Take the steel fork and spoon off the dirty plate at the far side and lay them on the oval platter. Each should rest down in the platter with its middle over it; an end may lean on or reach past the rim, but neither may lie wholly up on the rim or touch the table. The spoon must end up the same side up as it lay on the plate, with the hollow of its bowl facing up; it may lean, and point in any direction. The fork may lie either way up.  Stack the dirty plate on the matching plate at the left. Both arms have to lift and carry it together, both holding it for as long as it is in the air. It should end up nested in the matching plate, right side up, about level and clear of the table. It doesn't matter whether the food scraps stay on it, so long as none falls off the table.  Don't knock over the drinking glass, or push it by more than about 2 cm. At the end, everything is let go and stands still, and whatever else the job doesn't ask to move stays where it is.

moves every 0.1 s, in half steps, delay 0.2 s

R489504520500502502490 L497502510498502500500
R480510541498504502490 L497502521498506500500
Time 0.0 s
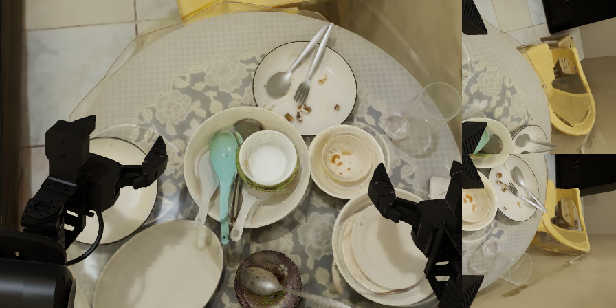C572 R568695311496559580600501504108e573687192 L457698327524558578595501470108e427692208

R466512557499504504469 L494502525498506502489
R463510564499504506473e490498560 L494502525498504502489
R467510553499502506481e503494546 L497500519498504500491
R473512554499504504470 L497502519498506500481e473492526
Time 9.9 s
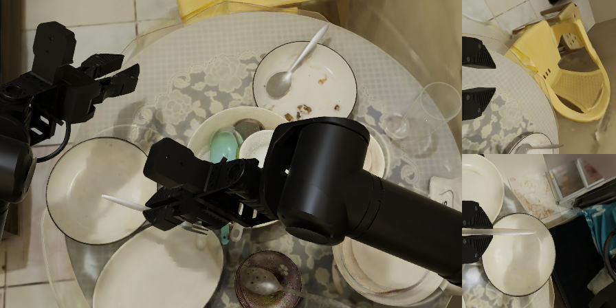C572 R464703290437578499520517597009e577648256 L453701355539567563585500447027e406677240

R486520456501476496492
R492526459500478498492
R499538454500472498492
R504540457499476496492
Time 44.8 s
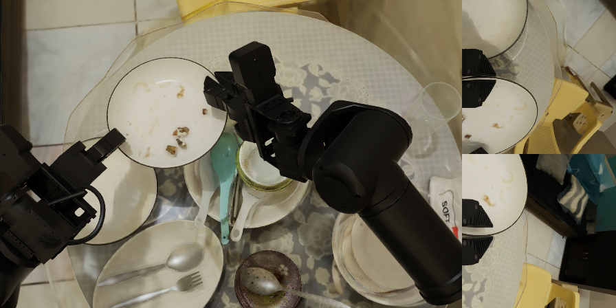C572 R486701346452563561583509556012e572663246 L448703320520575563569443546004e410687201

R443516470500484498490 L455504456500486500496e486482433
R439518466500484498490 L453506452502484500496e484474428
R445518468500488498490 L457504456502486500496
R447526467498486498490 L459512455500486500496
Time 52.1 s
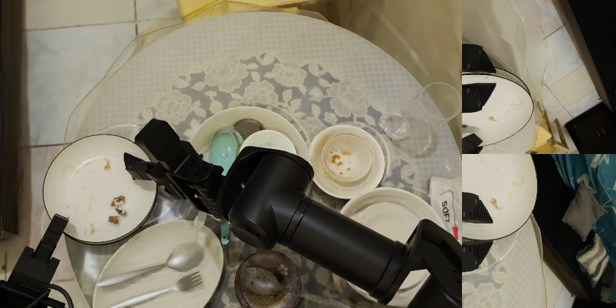C572 R451728324437566541560508580025e560661250 L422724291498573568550442564014e404666161

R518408501503502506515 L499440466496500501526
R528404498503502506540 L502434459496500499540
R531402493503502504534 L499434454494500501537
R529410494505502503534 L500442456494500501537
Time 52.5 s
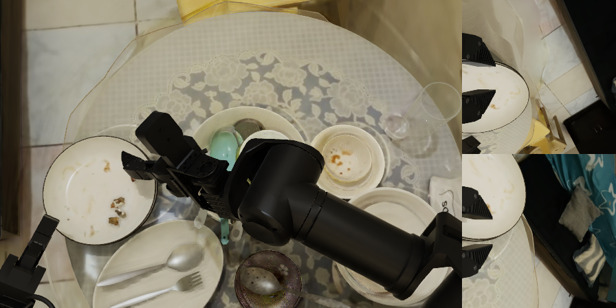C572 R455714321436566540560509580044e567658251 L421710285498573569549441564042e402658155

R526416496505502505520 L501448462496500501524
R514448502503502504511 L496478472496500501512
R504468512 L496502484e491480495
R499480510 L498514488494500501500e492492501
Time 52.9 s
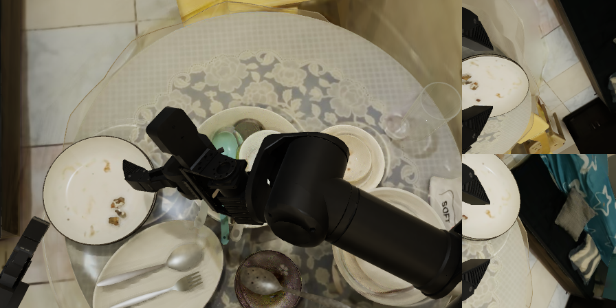C572 R460703319437565541560509579078e573656252 L421698280498573569550441564079e401650150

R497480510 L501514490
R499482510 L501514490
R499482510 L501514490
R497482510 L501514490
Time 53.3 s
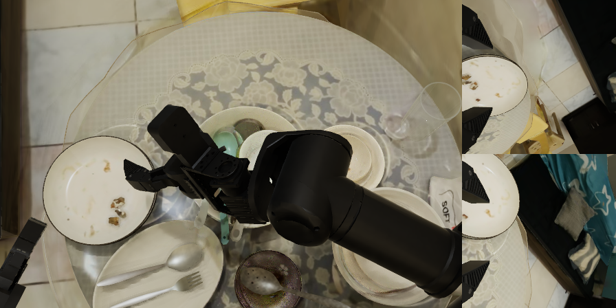C572 R460703318437566541560509579079e574656252 L421698280498573569550441564079e400648149

R497482510 L501514490
R499482510 L501514490
R499482510 L501514490
R497482510 L501514490
R497482510 L501512494
R499482510 L499508496
R499482510 L500504498
R497482510 L500504498
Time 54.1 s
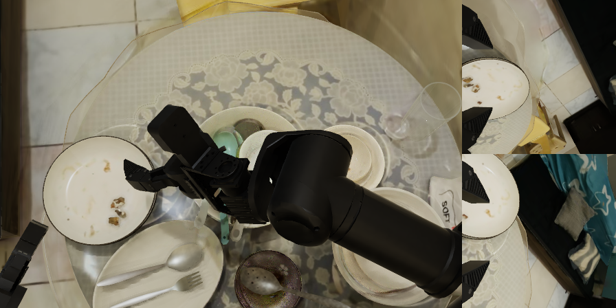C572 R460703318437566541560509579079e574656252 L421699279498574567550442565079e400648149

R497482510 L500504498
R499482510
R499482510
R497482510
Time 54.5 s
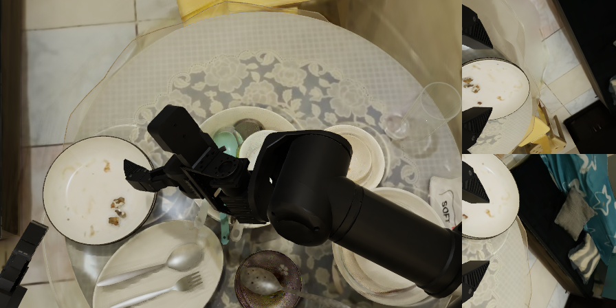C572 R460703318437566541560509579079e574656252 L421699279498574567550442565079e400648149

R497482510
R499482510
R499482510
R497482510
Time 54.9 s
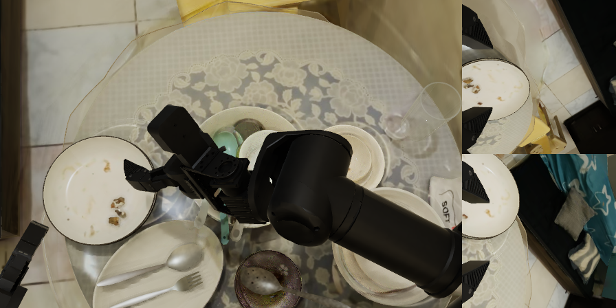C572 R460703318437566541560509579079e574656252 L421699279498574567550443565079e400648149

R497482510
R499482510
R499482510
R497482510
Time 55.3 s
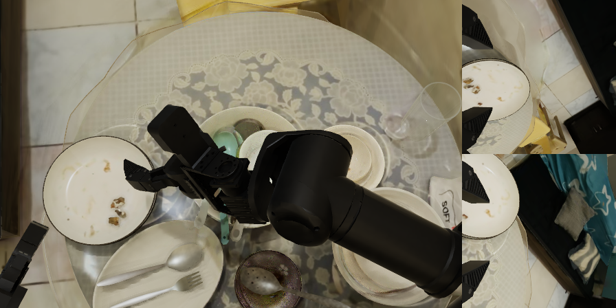C572 R460703318437566541560509579079e574656252 L421699278498574567550443565079e400648149

R497482510
R499482510
R499482510
R497482510
R497482510
R499482510
R499482510
R497482510
done
